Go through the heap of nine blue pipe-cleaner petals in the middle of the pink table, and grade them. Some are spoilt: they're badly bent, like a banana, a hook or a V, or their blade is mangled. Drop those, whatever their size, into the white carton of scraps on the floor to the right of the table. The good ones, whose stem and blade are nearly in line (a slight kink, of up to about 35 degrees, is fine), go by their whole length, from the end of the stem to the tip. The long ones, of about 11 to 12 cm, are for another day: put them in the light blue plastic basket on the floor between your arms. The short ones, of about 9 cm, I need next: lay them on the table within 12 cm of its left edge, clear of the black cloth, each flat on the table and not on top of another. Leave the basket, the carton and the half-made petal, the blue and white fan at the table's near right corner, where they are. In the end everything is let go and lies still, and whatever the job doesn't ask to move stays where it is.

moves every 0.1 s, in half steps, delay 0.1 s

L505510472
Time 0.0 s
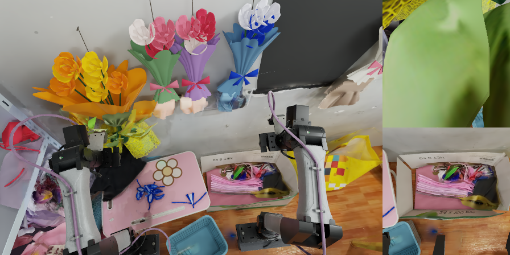C555 R576673349497590544600500507090 L415672333496589546599498511090

L512518445
L518528422
L516524418
L514542431502502500493
L511558447500502500493
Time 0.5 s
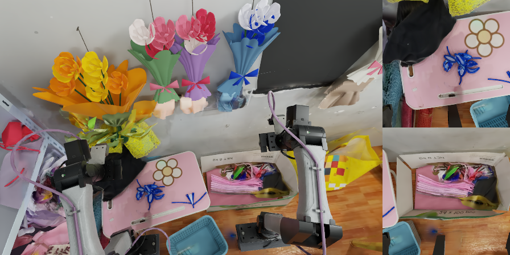C555 R576673349497590544600500507090 L417677323496589545599499512090

L506576477496504499488
L500578498498504500491
L495576517500504500487
L492576525502502502491
L491574529504502503487
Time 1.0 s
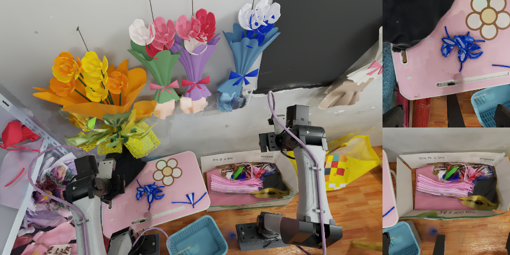C555 R576673349497590544600500507090 L419693315497592539599498511072

L489574529505502505491
L489572531503500505487
L489566529503502505491
L489548529503502505495
L490538525505500505491
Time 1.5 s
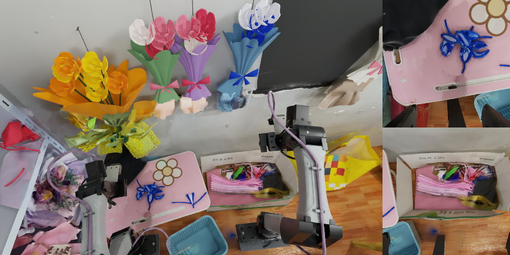C555 R576673349497590544600500507090 L418712317498593535599498510051

L490532523505500505492
L493532517504500503495
L494528513
L496522513
L496518511
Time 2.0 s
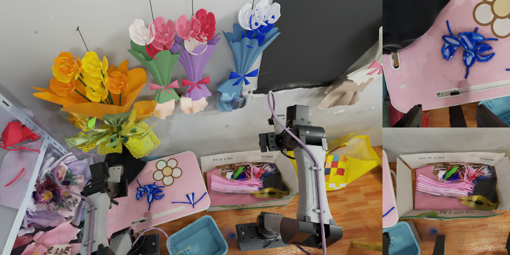C555 R576673349497590544600500507090 L417719320498593536599499510042

L496514510
L497514508500500502500
L497514506
L497518506
L499514504
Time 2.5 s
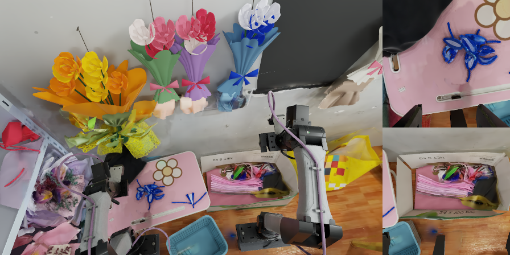C555 R576673349497590544600500507090 L417722321497593536599499510042

L500508502
L500504502
hold
hold
hold
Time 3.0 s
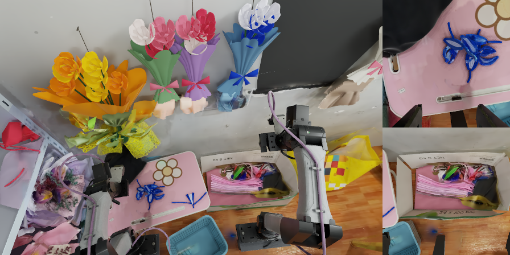C555 R576673349497590544600500507090 L417723321497593536600499510042

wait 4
L500500502
L501504506496494497500
L500510512495486493500
L499516520494478489500
L497516530494468487500
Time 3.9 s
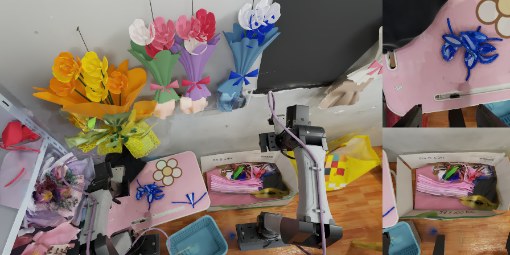C555 R576673349497590544600500507090 L417726321498594533599498513042

L497518542494460487500
L497520550494454487500
L497526554494446487500
L497534554492440486500
L499542555492436486500
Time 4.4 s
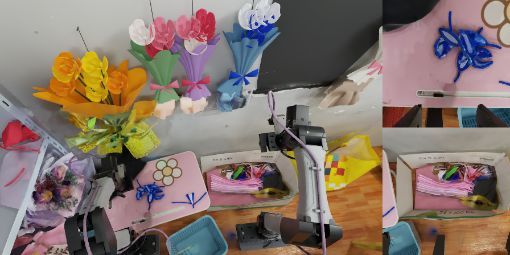C555 R576673349497590544600500507090 L419734326501597522593491537042

L501550553490434488500
L503556551490432490500
L504560547489432494500
L505562543489432496500
L506562538488434498500
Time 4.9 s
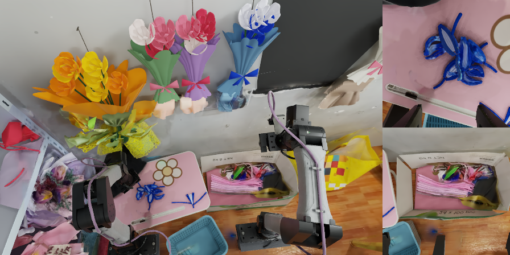C555 R576673349497590544600500507090 L421748333502599511572491569042

L507562530488438498500
L506560523490442500500
L505554517489448502500
L504544515491456503500
L500534512493464505500
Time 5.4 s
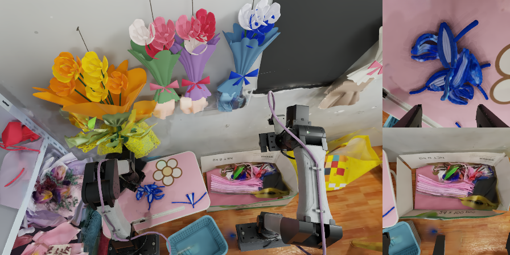C555 R576673349497590544600500507090 L424760337501600504547496588042

L499520508495474503500
L495510505495484503500
L496502501495492503500
L494500501495496503500
L494500497
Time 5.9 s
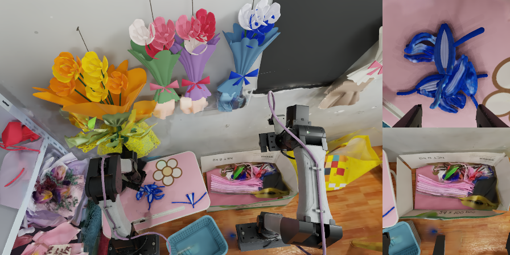C555 R576673349497590544600500507090 L425765338500600503533498594042

L494502497
L494502497
L497502495
L498500489
L500500490
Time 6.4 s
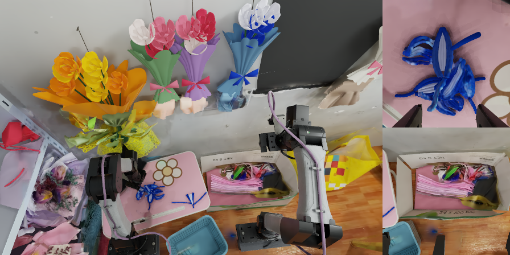C555 R576673349497590544600500507090 L424765339499600502532498595042

L501500492
L501500496
hold
hold
hold
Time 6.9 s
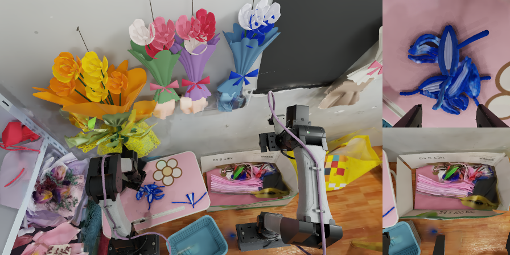C555 R576673349497590544600500507090 L424765338499600500532500595042

hold
L486526508505504509500
L473552514507506517500
L471574515509508518505
L475574514509508516505
L483550515510506510500
L487536516511504506500
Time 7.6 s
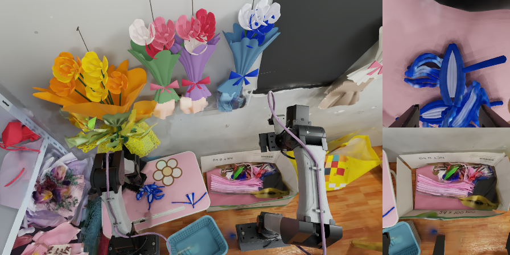C555 R576673349497590544600500507090 L421776338492600500533503594046

L491530515510504504500
L495532507506504503500
L496532501
L495526503
L495520507506504503500
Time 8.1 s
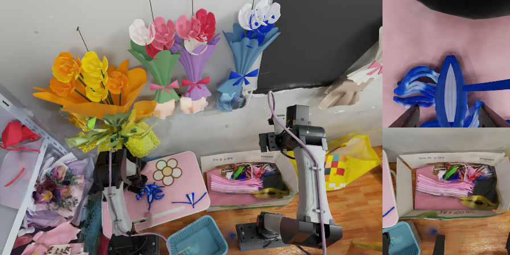C555 R576673349497590544600500507090 L420782339491600501534502594046

L496516510506502501500
L497516508506502501500
L497516506
L497514506
L497514506
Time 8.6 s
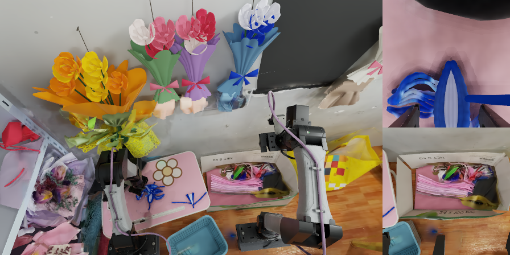C555 R576673349497590544600500507090 L420786339490600502534501594046

L497512506
L497510506
L497506506
L497502508
L497500508
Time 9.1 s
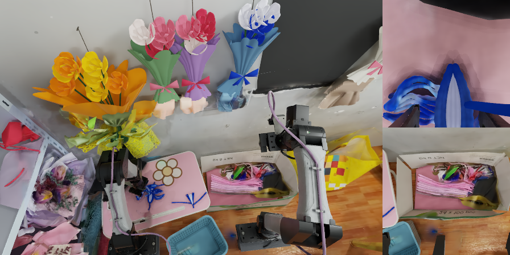C555 R576673349497590544600500507090 L420787339490599502534501594046

L497500506
L497500506
L497502504
hold
hold
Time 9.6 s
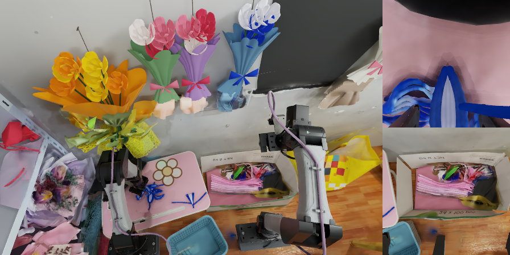C555 R576673349497590544600500507090 L420787340490599504535499594046

L501502496
L501502494
L501502494
L501502494
L501500494
L501500496
hold
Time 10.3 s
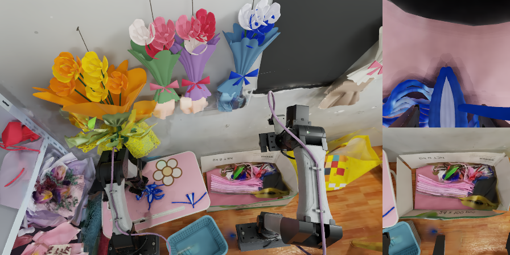C555 R576673349497590544600500507090 L420788340490599505536499593046

hold
hold
L500500498500500500460
L500500500500500500460
L500500500500500500473
L500498502500500500475
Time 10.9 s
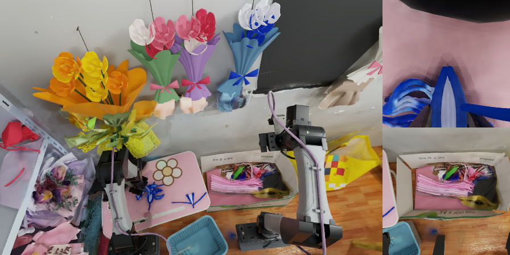C555 R576673349497590544600500507090 L420788339490599504536500593026

L500498502500500500475
L500498502500500500475
L500492502
L500484502
L500456500
L500426502
L506394503
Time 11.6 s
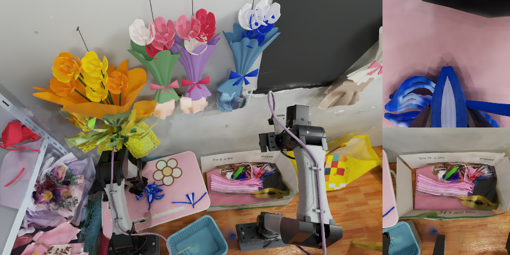C555 R576673349497590544600500507090 L420786338490600502536501593026

L512380502502500498490
L530372479498500489490
L549370454491500482490
L550396446487498482490
L545424453487498483490
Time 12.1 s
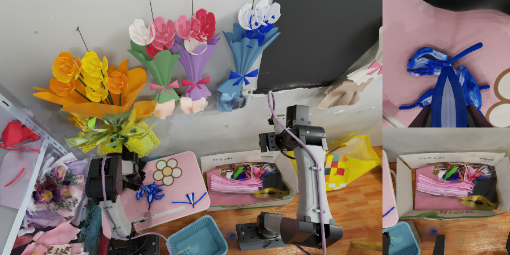C555 R576673349497590544600500507090 L423763338492600506537497593026

L531464463488498486490
L521482471490498490490
L515486486495496493490
L511486496501496494490
L510486502503498494490
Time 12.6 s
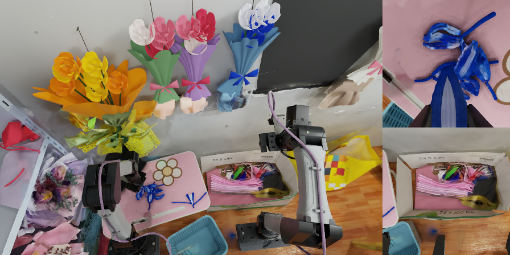C555 R576673349497590544600500507090 L426757333497600499536502593026

L510486504503498494490
L508488503
L506492501
L504496501
hold
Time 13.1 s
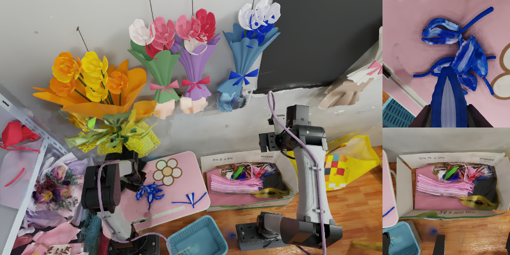C555 R576673349497590544600500507090 L427756333499600500535500593026

hold
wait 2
L520508481500516500490
L541516462502534500490
L558524447502548500490
L561524450504554501490
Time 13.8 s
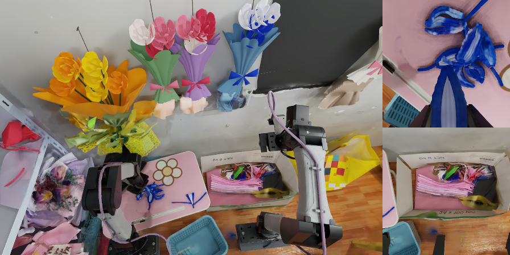C555 R576673349497590544600500507090 L432757328499600498543502590026

L557524461506556499490
L557524465508556499490
L559524464508556499490
L561524462509556497490
L561524464509554497490
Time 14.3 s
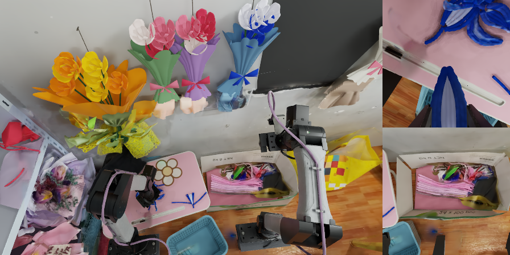C555 R576673349497590544600500507090 L445762315499600497573503568026

L561526464509554497490
L563526464509554497490
L564528460509554497490
L562530458507552497490
L561532454504550499490
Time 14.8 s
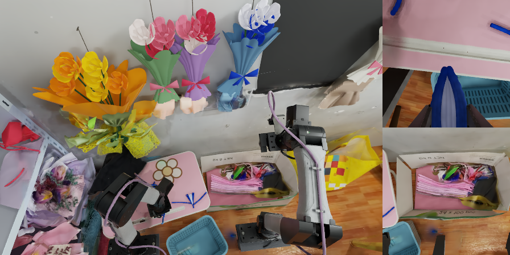C555 R576673349497590544600500507090 L458766304500600500593500536026

L559534451502550498490
L561532452502550498490
L561532452502548498490
L561532450502548498490
L565532452502548498490
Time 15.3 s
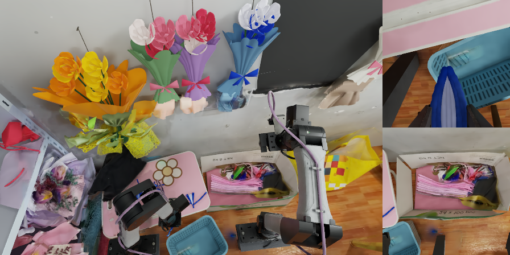C555 R576673349497590544600500507090 L470771292499600500600501499026

L571532455503546496490
L573532456503546496490
L569532453503548496490
L565534450502550498490
L561536452500550498490
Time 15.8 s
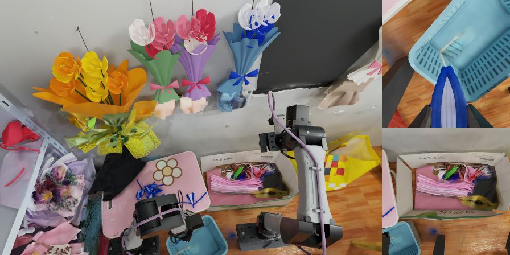C555 R576673349497590544600500507090 L484776280501600501594500465026

L556544457500552500490
L551550462500552500490
L544564467500546500490
L540574470500538500490
L530566479500526500490
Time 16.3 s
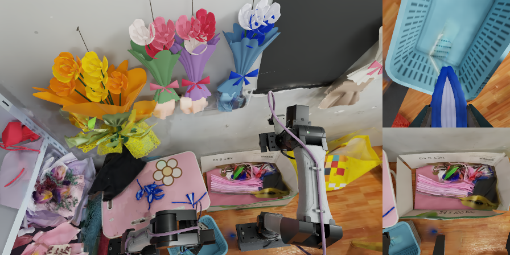C555 R576673349497590544600500507090 L495784271500600500578500438026

L524572488500516498490
L521580494501508496490
L519596497
L513602498
L512602502
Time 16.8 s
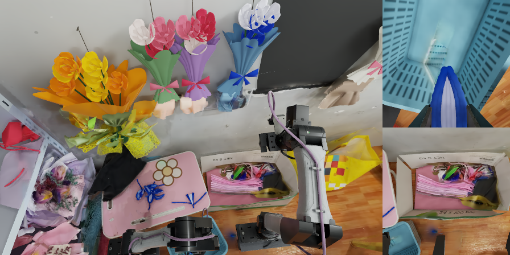C555 R576673349497590544600500507090 L498798269499600500573501432026

L511600504
L511600506
L509602506
L505602507
L501602506
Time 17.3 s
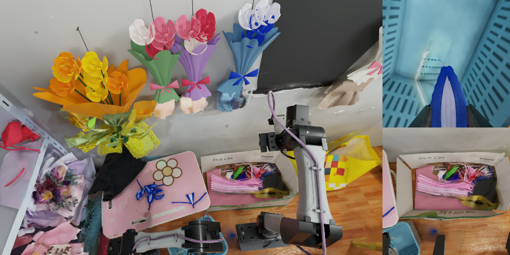C555 R576673349497590544600500507090 L501817269501600500573500432026

L495602505
L493602505
L491600507
L489592506
L484580507
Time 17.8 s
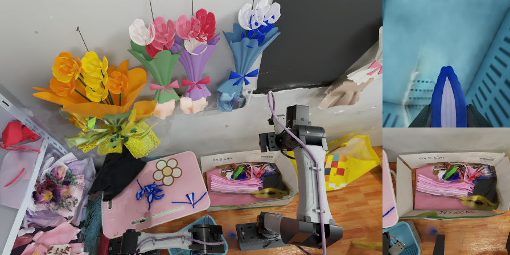C555 R576673349497590544600500507090 L504835269502600500573499431026

L483568507
L479556506
L474548508
L470544507501502506490
L466542506501502508490
